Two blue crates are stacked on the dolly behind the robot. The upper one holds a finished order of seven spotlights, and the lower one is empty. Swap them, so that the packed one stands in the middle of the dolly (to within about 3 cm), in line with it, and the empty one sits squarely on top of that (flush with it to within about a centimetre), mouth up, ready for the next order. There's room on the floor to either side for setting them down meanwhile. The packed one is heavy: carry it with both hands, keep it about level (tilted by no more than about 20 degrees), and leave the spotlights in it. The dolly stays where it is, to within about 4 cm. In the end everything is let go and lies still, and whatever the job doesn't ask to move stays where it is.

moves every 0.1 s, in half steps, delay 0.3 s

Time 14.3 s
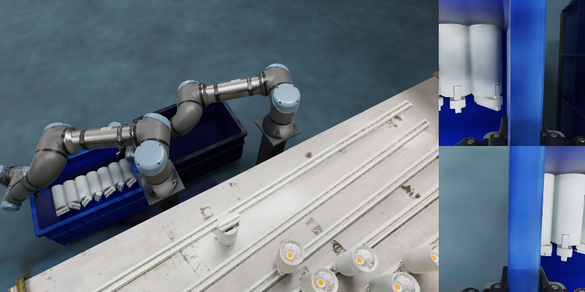C557 R236876405502600500588498547031 L363875472502600500588499547031

R488490497 L492494498
R488490497 L492492498
R488490497 L492492498
R488490497 L492492498
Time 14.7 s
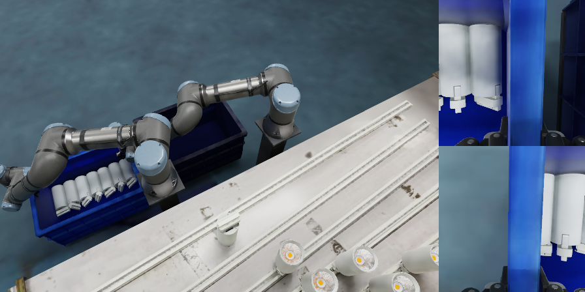C557 R236877405502600500588498547031 L363876472501600500588499547031

R489492496 L494494499
R490494497 L494496499
R493496496 L497498498
R493496496 L497500498
R495498497 L498502499
R496500495 L499504497
R496500495 L501504498
R496500495 L501504498
R498502496 L501504498
R498500496 L501504498
R498502496 L501506498
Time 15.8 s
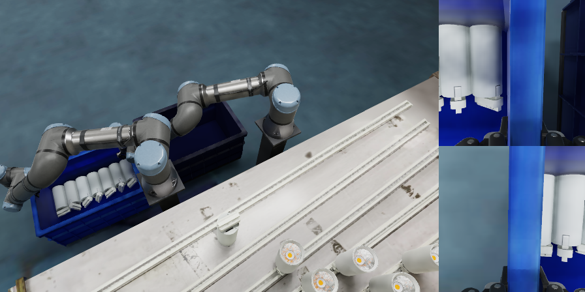C557 R237878404502600500588498547031 L364877472501600500588499547031

R500500500 L500500500
hold
L500498500
hold
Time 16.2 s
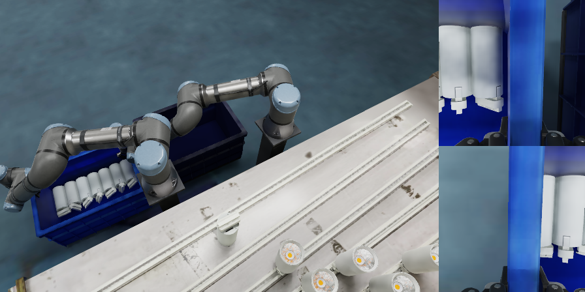C557 R237878404501600500588499547031 L363877472501600500588499547031

hold
hold
hold
R499496502501500498534 L500498500500500500535
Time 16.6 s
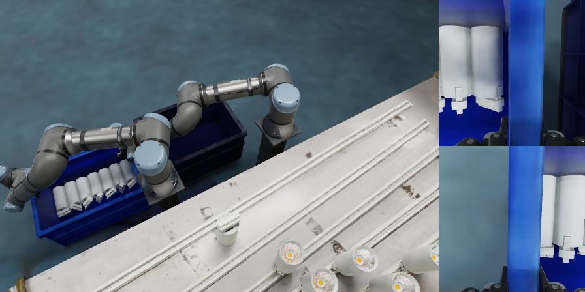C557 R237878404501600500588499547031 L364877472501600500588500547031

R499496502501500498534 L500498500500500500535
R499486502501500498534 L500486500500500500535
R499476502500500500534 L500476500500500500535
R496442502500500500526 L499444502500500500534
R495412504500500500512 L495412504500500500519
